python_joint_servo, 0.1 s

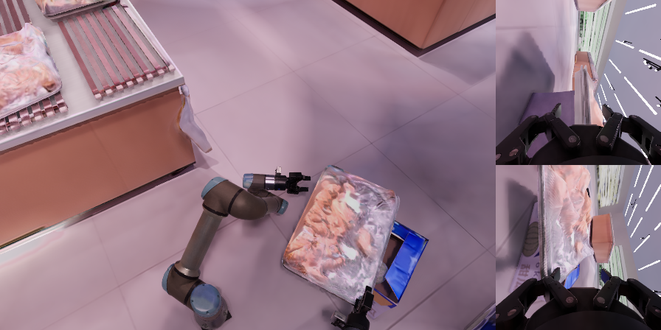R joints 95 -91 136 -205 -65 84, 505 -11 313, 80 50 -32, 30 13 95, 88. L joints 116 -37 90 -233 -151 87, 679 518 207, 82 -57 0, 3 5 100, 87. Camera -21 -76 1600, 30 50 -82, 85 -52 -1
right.servo_j([1.658, -1.582, 2.380, -3.573, -1.129, 1.470])
right.gripper.move(0.088)
left.servo_j([2.018, -0.650, 1.573, -4.063, -2.629, 1.526])
left.gripper.move(0.087)

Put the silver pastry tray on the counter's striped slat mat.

right.servo_j([1.790, -1.558, 2.566, -3.939, -1.362, 1.563])
left.servo_j([2.011, -0.658, 1.582, -4.061, -2.617, 1.531])
